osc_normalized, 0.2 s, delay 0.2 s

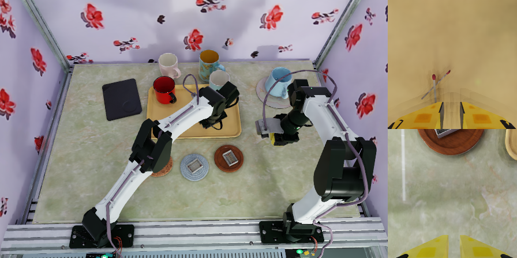R 282 -271 120, -2 26 -96, 100 9 0, 9. L 420 -57 36, 35 5 -94, 45 -88 12, 14. Camera -158 16 955, 51 -1 -86, -2 -100 0

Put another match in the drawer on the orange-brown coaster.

[0.000, 0.000, 0.000, 0.000, 0.000, 0.000, 0.81, 0.002, -0.001, 0.002, 0.008, 0.006, -0.002, 0.67]
